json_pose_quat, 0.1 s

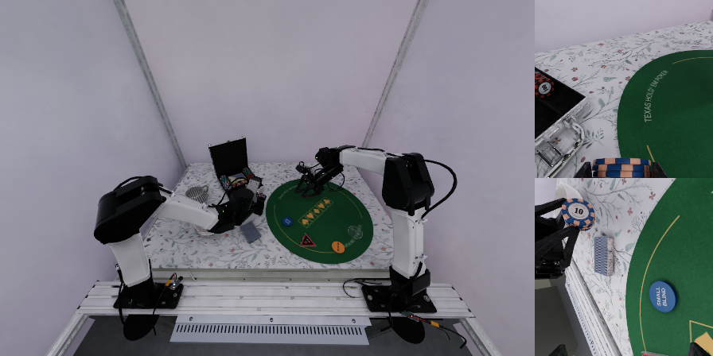R 344 -129 139, -23 76 -61, 40 -50 -77, 79. L 343 46 122, 86 -40 -32, -42 -91 0, 38. Camera -162 2 651, 77 2 -64, 1 -100 -1
{"right": {"position": [0.344, -0.129, 0.139], "rotation": [0.439, -0.866, -0.238, 0.011], "gripper": 0.079}, "left": {"position": [0.343, 0.046, 0.122], "rotation": [0.127, 0.794, -0.174, 0.568], "gripper": 0.038}}

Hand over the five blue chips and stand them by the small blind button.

{"right": {"position": [0.356, -0.079, 0.159], "rotation": [0.548, -0.807, -0.217, 0.032], "gripper": 0.080}, "left": {"position": [0.320, -0.003, 0.145], "rotation": [0.225, 0.713, -0.261, 0.611], "gripper": 0.027}}
